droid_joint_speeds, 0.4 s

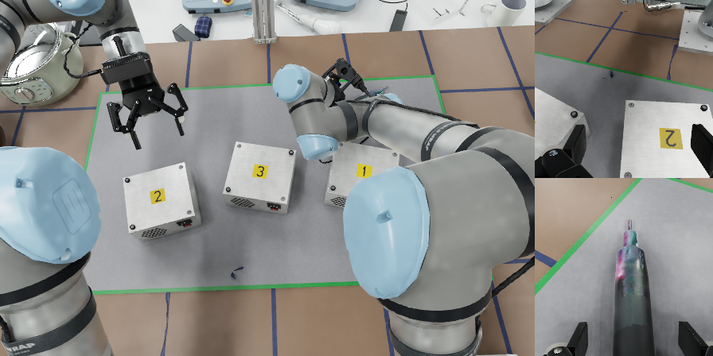R joints 104 -43 85 -147 -129 68, 733 -226 23, 32 -55 -77, -86 -51 1, 78. L joints -87 -133 -55 -134 78 171, 541 215 206, -77 -25 -59, -31 95 0, 88. Camera 180 -21 815, 41 3 -91, -3 -100 -4

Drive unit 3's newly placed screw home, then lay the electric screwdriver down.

[-0.05, -0.32, -0.02, 0.30, 0.01, -0.06, 0.10, 0.00, 0.00, 0.00, 0.00, 0.00, 0.00, 0.00]
